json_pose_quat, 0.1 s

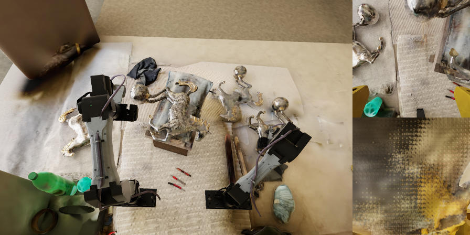R 305 -510 16, 15 -11 -98, -25 -97 7, 72. L 276 257 426, 46 -1 -89, -4 -100 0, 94. Camera -119 41 1095, 49 -1 -87, 2 -100 2
{"right": {"position": [0.305, -0.510, 0.016], "rotation": [0.045, 0.988, -0.122, 0.082], "gripper": 0.072}, "left": {"position": [0.276, 0.257, 0.426], "rotation": [0.003, 0.971, -0.019, 0.237], "gripper": 0.094}}

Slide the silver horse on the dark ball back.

{"right": {"position": [0.346, -0.493, 0.061], "rotation": [0.068, 0.972, -0.178, 0.139], "gripper": 0.031}, "left": {"position": [0.277, 0.257, 0.426], "rotation": [0.003, 0.971, -0.020, 0.238]}}
